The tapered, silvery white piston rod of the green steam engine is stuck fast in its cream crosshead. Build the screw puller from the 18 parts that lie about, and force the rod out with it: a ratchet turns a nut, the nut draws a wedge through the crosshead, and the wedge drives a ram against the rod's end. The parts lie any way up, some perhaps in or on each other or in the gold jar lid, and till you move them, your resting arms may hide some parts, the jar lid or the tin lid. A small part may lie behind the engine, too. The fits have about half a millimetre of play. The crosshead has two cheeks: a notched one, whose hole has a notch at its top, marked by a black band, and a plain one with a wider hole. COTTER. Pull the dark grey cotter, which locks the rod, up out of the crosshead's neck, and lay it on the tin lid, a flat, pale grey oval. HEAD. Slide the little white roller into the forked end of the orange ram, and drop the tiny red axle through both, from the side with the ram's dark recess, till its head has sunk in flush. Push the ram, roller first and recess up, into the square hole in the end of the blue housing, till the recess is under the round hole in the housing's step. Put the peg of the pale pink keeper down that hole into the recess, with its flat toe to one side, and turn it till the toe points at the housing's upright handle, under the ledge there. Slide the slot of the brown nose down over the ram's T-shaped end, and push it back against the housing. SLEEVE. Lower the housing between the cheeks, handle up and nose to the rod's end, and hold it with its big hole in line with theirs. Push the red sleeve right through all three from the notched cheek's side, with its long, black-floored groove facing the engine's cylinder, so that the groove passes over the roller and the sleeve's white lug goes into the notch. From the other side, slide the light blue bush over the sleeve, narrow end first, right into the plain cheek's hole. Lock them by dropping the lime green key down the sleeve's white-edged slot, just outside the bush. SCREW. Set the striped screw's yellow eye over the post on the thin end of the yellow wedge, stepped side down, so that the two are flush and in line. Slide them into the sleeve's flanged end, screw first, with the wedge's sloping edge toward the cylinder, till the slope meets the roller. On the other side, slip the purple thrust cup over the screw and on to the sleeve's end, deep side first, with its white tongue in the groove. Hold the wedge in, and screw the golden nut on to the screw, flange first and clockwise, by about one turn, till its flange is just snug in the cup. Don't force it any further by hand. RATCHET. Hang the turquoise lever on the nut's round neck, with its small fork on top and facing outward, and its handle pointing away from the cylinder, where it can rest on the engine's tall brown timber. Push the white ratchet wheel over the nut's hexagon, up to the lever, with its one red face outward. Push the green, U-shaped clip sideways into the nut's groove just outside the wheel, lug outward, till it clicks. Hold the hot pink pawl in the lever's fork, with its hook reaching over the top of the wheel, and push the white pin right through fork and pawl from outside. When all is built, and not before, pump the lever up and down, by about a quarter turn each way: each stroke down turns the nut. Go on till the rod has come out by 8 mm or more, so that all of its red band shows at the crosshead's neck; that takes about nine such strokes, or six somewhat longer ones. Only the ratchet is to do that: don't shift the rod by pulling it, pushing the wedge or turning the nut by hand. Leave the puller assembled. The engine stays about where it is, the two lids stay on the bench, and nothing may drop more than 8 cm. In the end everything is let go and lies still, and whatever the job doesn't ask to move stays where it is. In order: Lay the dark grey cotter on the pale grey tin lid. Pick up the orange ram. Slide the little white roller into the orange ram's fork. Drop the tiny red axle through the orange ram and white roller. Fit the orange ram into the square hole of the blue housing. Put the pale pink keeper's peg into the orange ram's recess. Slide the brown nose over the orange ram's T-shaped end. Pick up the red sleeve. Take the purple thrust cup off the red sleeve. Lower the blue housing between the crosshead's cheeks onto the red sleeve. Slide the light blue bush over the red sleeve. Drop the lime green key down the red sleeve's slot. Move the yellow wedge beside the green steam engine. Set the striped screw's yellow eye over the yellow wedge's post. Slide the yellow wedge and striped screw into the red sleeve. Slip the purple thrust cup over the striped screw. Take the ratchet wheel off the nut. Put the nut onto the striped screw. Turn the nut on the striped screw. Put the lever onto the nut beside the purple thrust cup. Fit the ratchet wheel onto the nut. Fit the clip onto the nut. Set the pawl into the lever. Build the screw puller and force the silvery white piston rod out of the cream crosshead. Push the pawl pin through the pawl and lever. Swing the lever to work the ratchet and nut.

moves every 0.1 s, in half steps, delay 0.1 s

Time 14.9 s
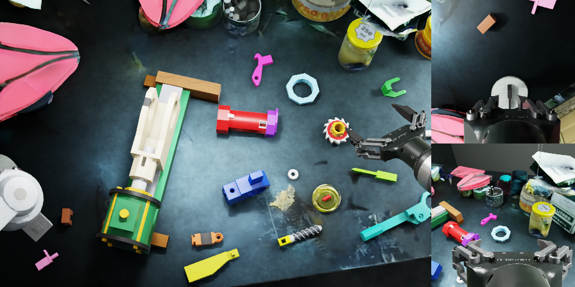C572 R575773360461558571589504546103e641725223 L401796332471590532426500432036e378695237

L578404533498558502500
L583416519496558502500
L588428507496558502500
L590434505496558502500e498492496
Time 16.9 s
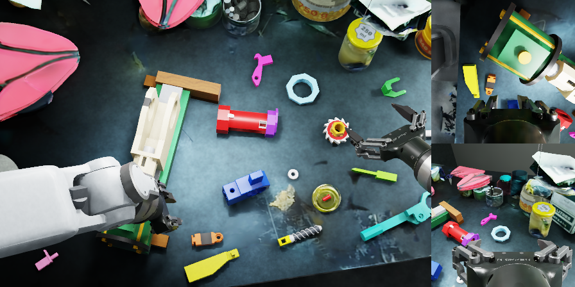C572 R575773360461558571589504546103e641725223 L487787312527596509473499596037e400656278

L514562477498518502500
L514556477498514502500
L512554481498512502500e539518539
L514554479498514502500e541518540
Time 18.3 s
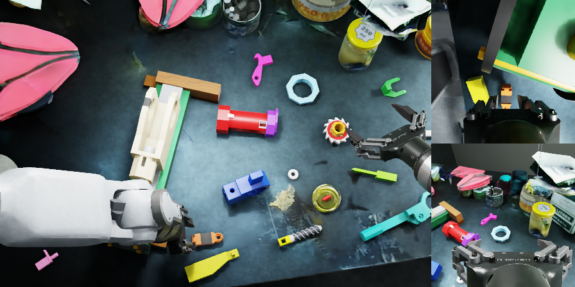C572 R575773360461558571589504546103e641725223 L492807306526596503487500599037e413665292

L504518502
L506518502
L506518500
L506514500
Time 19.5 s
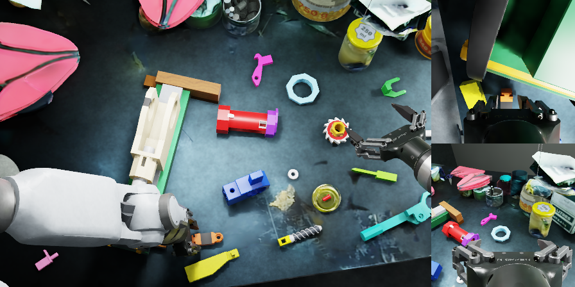C572 R575773360461558571589504546103e641725223 L494815306526596504487500599027e416672296

L502500500500500500474
L500500500500500500478
L500500500500500500478
L500500500500500500478
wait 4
R478536478496478496460
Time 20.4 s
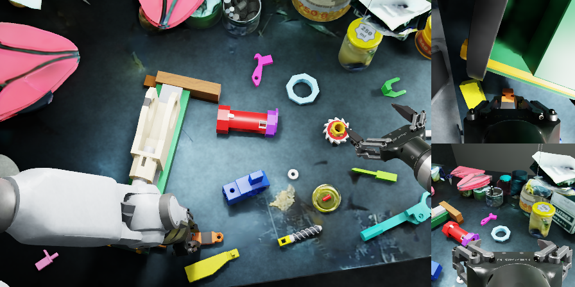C572 R575773360461558571589504546103e643723225 L494815306526596504487500599023e416672296

R453572456495458492460
R451602442491452487460e553428565
R449606438491454487464e544440578
R449606436491452487475
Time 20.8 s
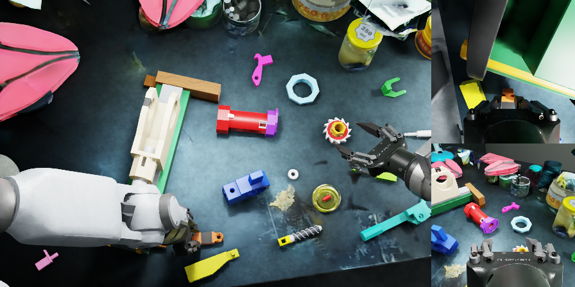C572 R564788350445563554570500571050e649716235 L494815306526596504487500599023e416672296

R445602437491452489487
R456588452493456489500
R461574459495460492500
R479540482498478496500
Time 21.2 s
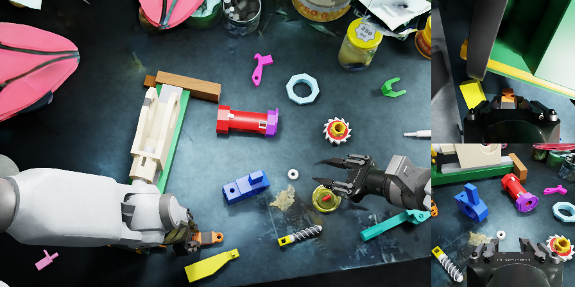C572 R554806338435570531543500590038e651715247 L494815306526596504487500599023e416672296

R492512497
hold
hold
hold
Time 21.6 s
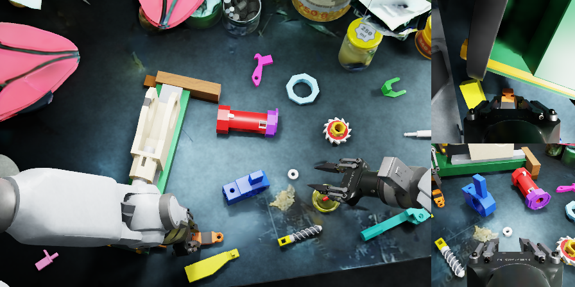C572 R554808338435570529541500591038e649718250 L494815306526596504487500599023e416672296

R481518508
R462536517500498500500
R461536515
R471526514
R481522510
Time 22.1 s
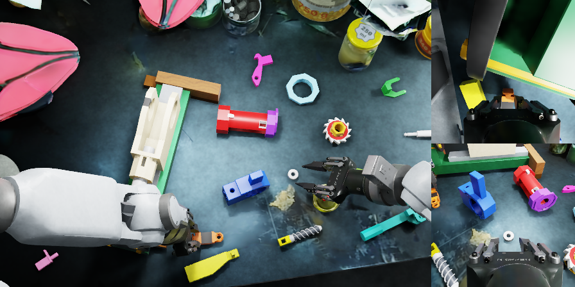C572 R547814341435570528540500592038e645726252 L494815306526596504487500599023e416672296

R483518509
R492512505
R498504502
R502502500498500500463
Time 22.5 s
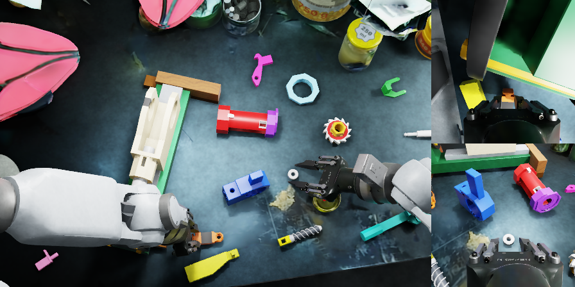C572 R545816342435570528540500592038e643729253 L494815306526596504487500599023e416672296

R500500498498498500463
R500500500500500500475
R502502500500500500480
R500502498500500500480
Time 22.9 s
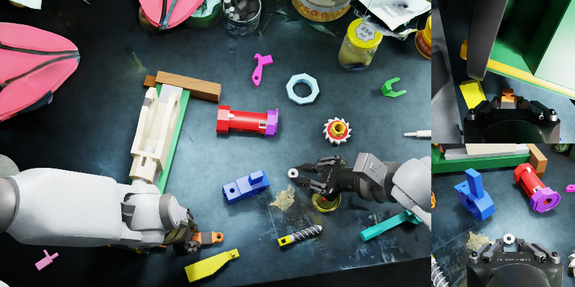C572 R545816342434570528540500592021e643729253 L494815306526596504487500599023e416672296

R500500498500500500480
R500472500
R500446500
R500428504
R500428502
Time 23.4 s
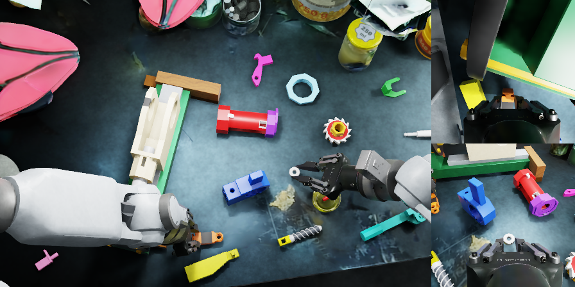C572 R545808342435570528540501592021e645726253 L494815306526596504487500599023e416672296

R500456502
R500482502
hold
hold
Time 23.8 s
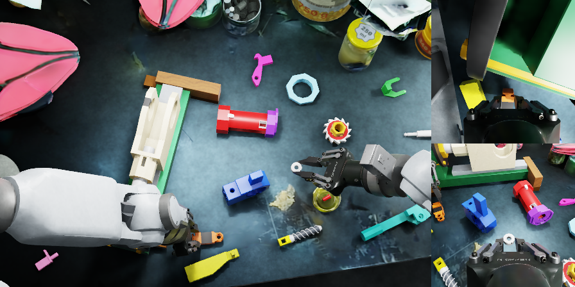C572 R545803341434570528539501592021e647722253 L494815306526596504487500599023e416672296

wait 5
R485478461500484500490
R469458419500468500490
R442480403500460500490
R424514403500460500490
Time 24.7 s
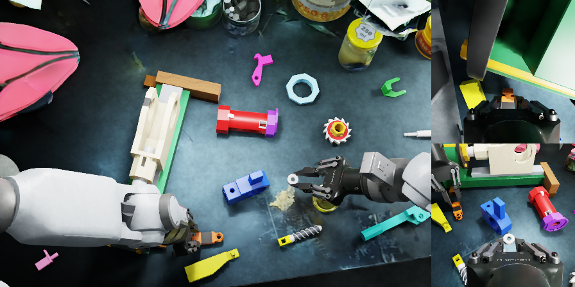C572 R541798332432571518526500596021e649719254 L494815306526596504487500599023e416672296

R409540410500466502490
R404548422500470502490
R409554436498474502490
R418554453498478502490
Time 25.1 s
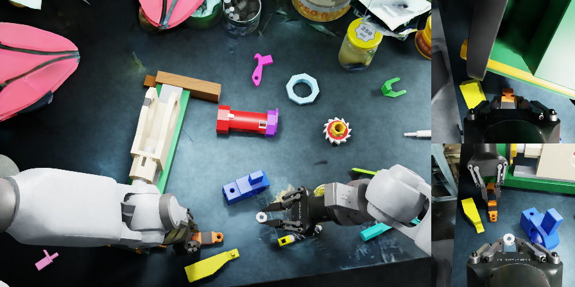C572 R524806315429571502503500600021e643728257 L494815306526596504487500599023e416672296

R434548468500486500490
R446540477500490500490
R471522490
R490506497
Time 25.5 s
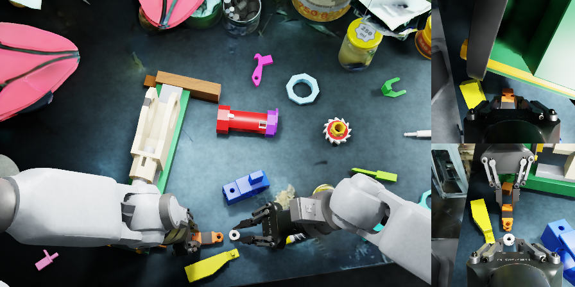C572 R512815309429571495493501600021e635738260 L494815306526596504487500599023e416672296

hold
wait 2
R494500500
R488498499
R484498497
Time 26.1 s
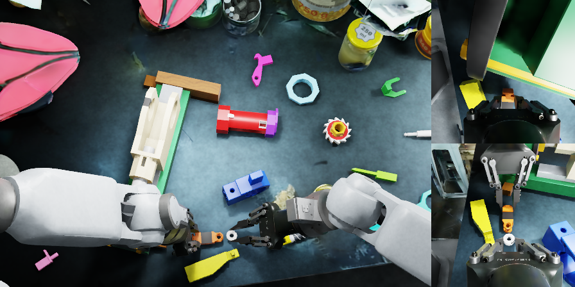C572 R511815309430571495493501600021e634740260 L494815306526596504487500599023e416672296

R484498497
R484498497
R482498499
R478498496
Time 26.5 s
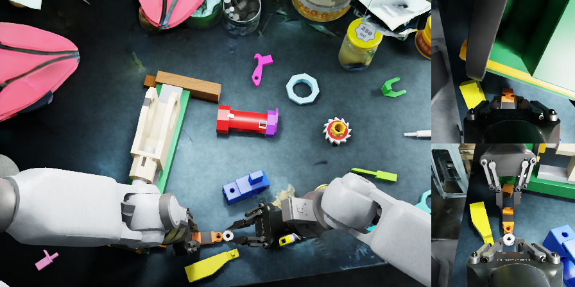C572 R509815309430571495493501600021e632741261 L494815306526597504487500599023e416672296

R474498494 L504500498
R472498494 L506500497
R471498492 L510500497
R475500488 L512500497
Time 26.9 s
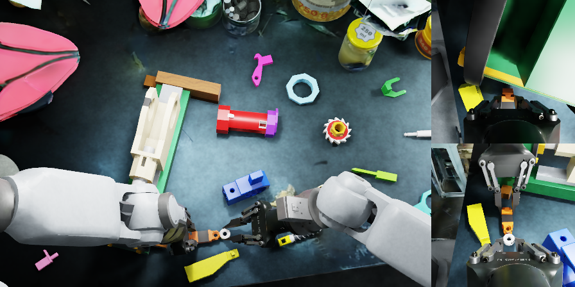C572 R508815310431572495493500600022e631742262 L493815307525597504487499599023e416671296

R500500500500500500490 L510498497
R500500500
R505500506
hold
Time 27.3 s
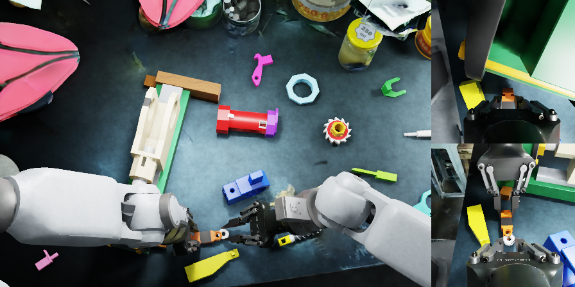C572 R507815309431572495494500600022e631742262 L494815306526596504487500599023e416672296

hold
R500500500e500500500
R502500502e502498500
R504500502e502498500
R504500502e502498500
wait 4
R508500501
R514500501
R512500499
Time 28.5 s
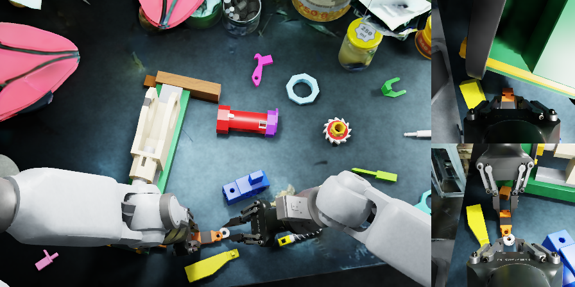C572 R508815310431572496493500600022e631742262 L494815306526596504488500599023e416672296

R510500499
R512500499
R510498499
R506500499
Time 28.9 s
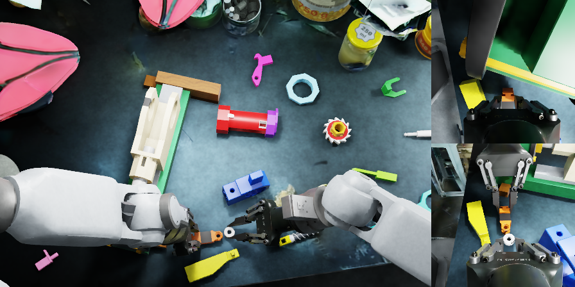C572 R511815310431572496494500600022e633740261 L494815306526596504488500599023e416672296

hold
hold
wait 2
R499498494500488500490
R499498492500476500490
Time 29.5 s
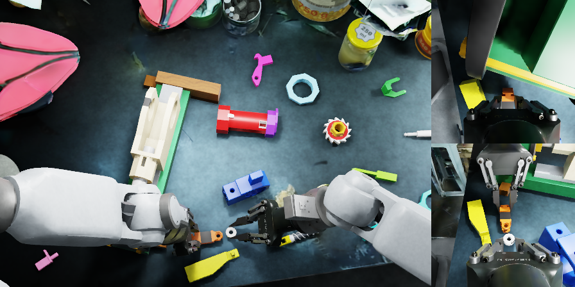C572 R511815309431572493490501600022e633740262 L494815306526596504488500599023e416672296

R500500502502484500490
R500500506
hold
hold
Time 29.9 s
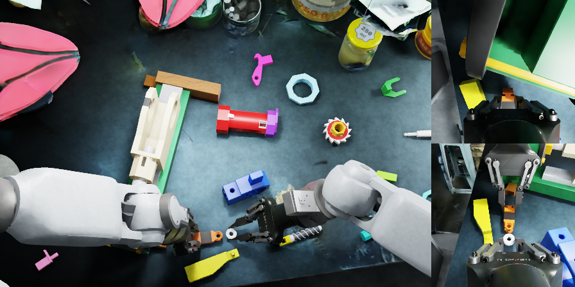C572 R511815309431572488483500599022e632740265 L494815306526596504488500599023e416672296

hold
R492500497
R486500497
R484500499
R486500499
R486500501
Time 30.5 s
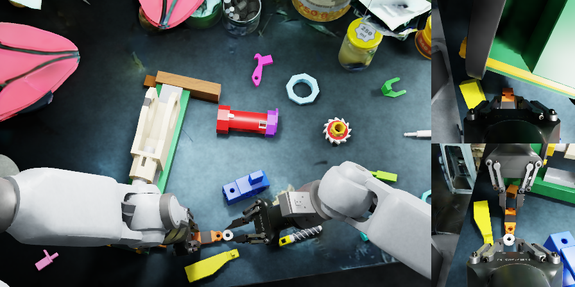C572 R509815309431572488483500599022e631741265 L494815306526596504487500599023e416672296

R486500499
R484500501
R484500499
R484500501
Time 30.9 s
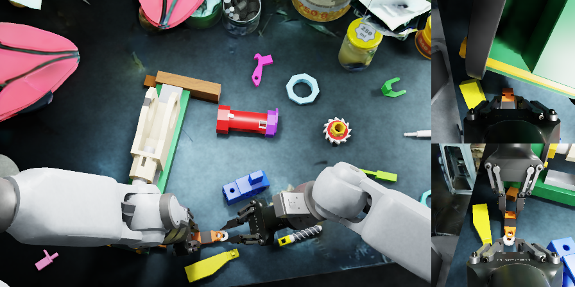C572 R506815308431572488483500599022e630742266 L494815306526596504487500599023e416672296

R486500499
R492500501
hold
hold
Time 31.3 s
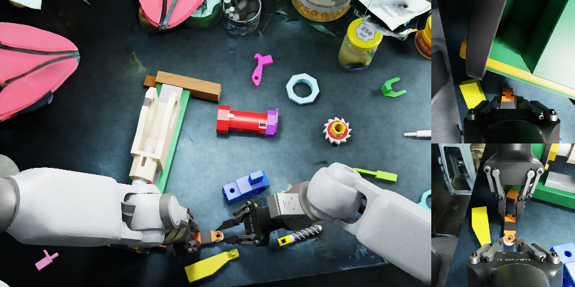C572 R504815308431572488483500599022e628744266 L494815306526596504487500599023e416672296

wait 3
R500500500500500498514
R500500500500498498507
R500500500500498500505
hold
hold
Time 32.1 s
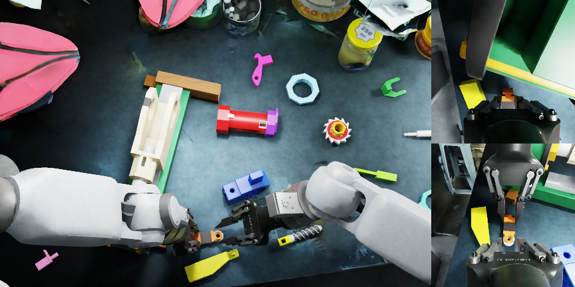C572 R504815308432572488482500598028e629743267 L494815306526596504487500599023e416672296

hold
R514486501
R528470504
R547456512
R557448513502498498500
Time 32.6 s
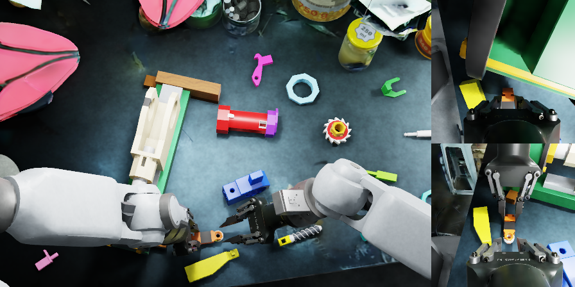C572 R509810309432572487482501598028e632739267 L494815306526596504487500599023e416672296

R586466529505490490492
R607486543507482483492
R618496558510482481494
R618496558510484481500
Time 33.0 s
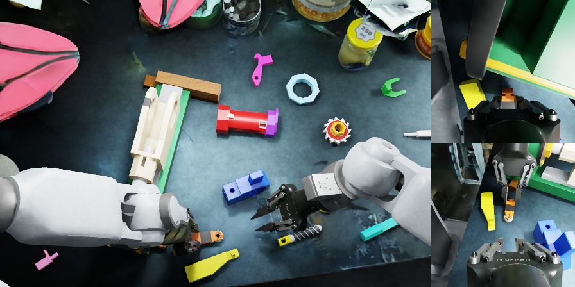C572 R525806313439577483473500596022e639730269 L494815306526596504487500599023e416672296

R620498558508484481500
R618496558507484483500
R620498558507484483500
R620498556508484481500
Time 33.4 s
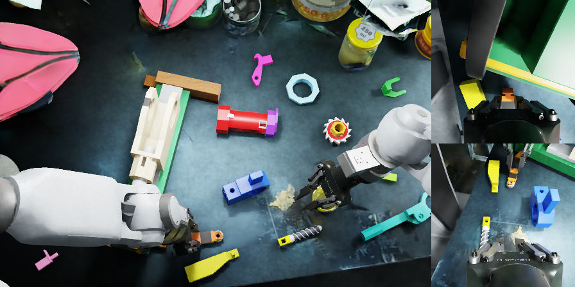C572 R549805323451585480461499592021e644721273 L494815306526596504487500599023e416672296

R600496550507486483500
R581498539505486484500e508466521
R545500520503492492500e505476516
R519500510
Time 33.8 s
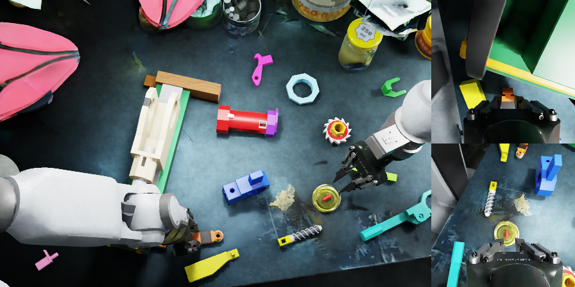C572 R567805332463590479452500587021e645715276 L494815306526596504487500599023e416672296

hold
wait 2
R491524493
R481548484
R480550480
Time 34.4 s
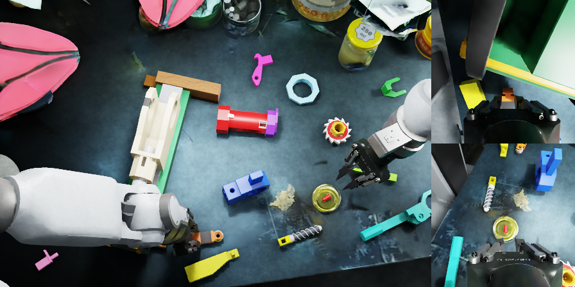C572 R567807332463591480451499587021e645715277 L494815306526596504487500599023e416672296

R485540485
R491530493e495502510
R493526491e495498512
R498512498
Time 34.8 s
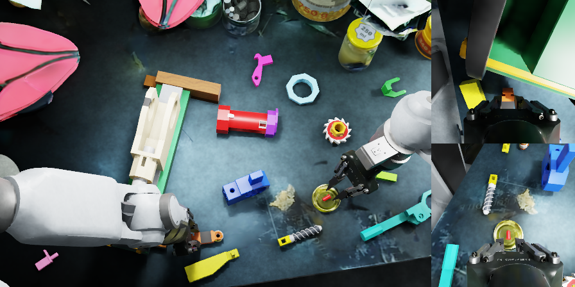C572 R564816329463590479451500587021e644718278 L494815306526596504487500599023e416672296

hold
R500500504500500498480
R500500502500500498480
R498500500500500500489
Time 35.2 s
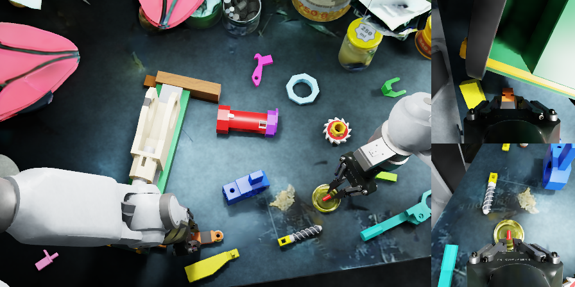C572 R564816329463591479451501587011e643718278 L494815306526596504487500599023e416672296

R500500500500500500492
R500500500500500500492
R500500500500500500492
R500472500
R500444500
R500428506
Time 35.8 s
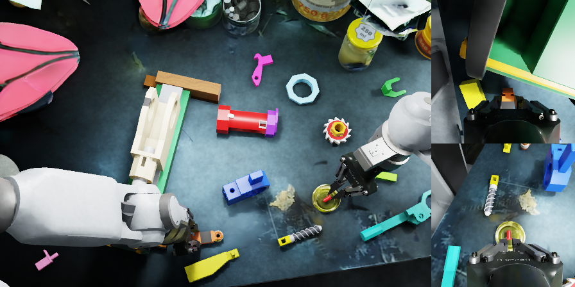C572 R564813328464591478451501587009e644717278 L494815306526596504487500599023e416672296

R500428506
R500456504
R500482506e504486504
hold
